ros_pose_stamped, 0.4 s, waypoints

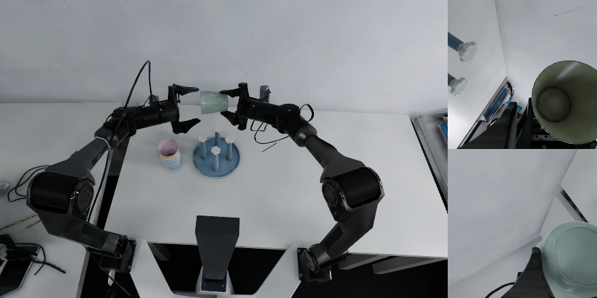R 417 -6 276, 53 77 -35, -50 -6 -87, 60. L 396 87 280, 57 -77 -29, 50 4 87, 94. Camera -142 -15 900, 53 1 -85, 5 -100 2
right_pose: {position: {x: 0.4167, y: -0.0059, z: 0.2760}, orientation: {x: -0.724, y: 0.390, z: -0.061, w: 0.566}}
right_gripper: {position: 0.0597}
left_pose: {position: {x: 0.3959, y: 0.0871, z: 0.2802}, orientation: {x: 0.691, y: 0.412, z: 0.059, w: 0.591}}
left_gripper: {position: 0.0939}

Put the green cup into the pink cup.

right_pose: {position: {x: 0.4166, y: -0.0060, z: 0.2760}, orientation: {x: -0.724, y: 0.390, z: -0.061, w: 0.566}}
right_gripper: {position: 0.0548}
left_pose: {position: {x: 0.4106, y: 0.0723, z: 0.2757}, orientation: {x: 0.692, y: 0.407, z: 0.059, w: 0.593}}
left_gripper: {position: 0.0946}
